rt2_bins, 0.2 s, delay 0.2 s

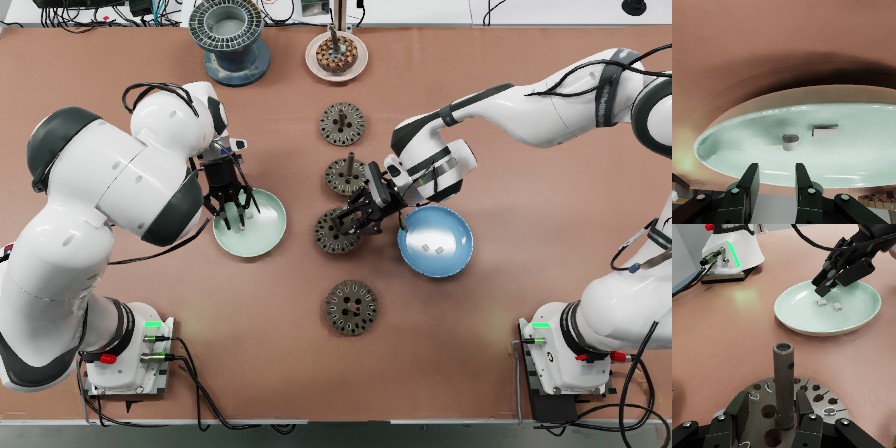R 260 3 74, -28 80 -53, 96 24 -15, 44. L 275 288 42, -75 -19 -64, 28 -96 -4, 33. Camera -93 25 1043, 34 0 -94, 0 -100 0

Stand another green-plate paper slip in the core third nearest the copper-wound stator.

0 128 129 127 128 128 129 152 128 128 126 127 128 128 185
